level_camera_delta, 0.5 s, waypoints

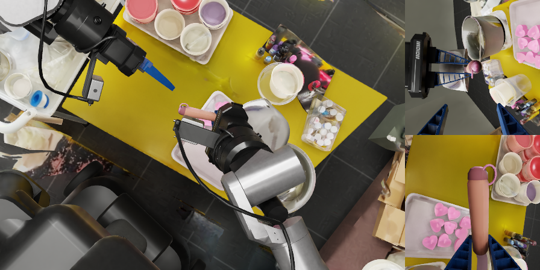R 29 1033 76, -24 88 41, 29 -33 90, 18. L -74 978 146, 71 48 -51, -32 87 37, 53. Camera 1287, 0 100 4, 100 0 0

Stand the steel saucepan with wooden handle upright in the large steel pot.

R502495501501501500482 L516499488504510496501
